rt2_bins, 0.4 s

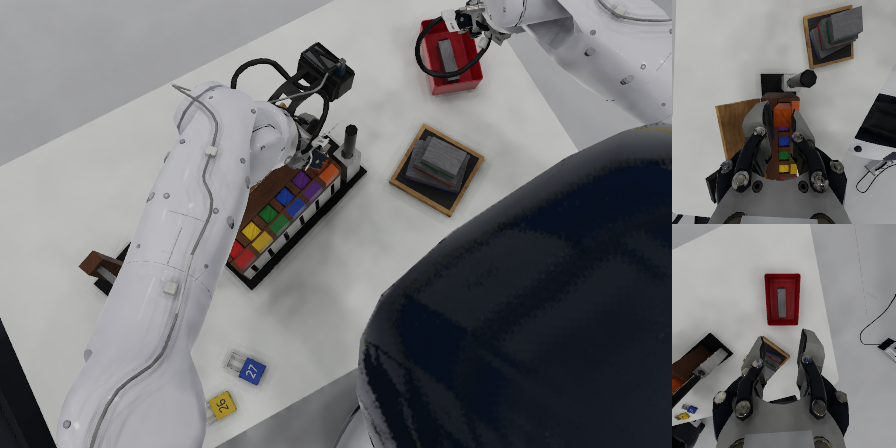R 529 -348 207, 32 -13 -94, -40 -92 -1, 42. L 508 -57 195, 3 -45 -89, -97 -24 9, 22. Camera 260 71 1023, 16 -10 -98, -54 -84 0

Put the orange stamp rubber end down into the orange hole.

0 128 128 128 128 128 128 155 131 127 124 128 128 128 254
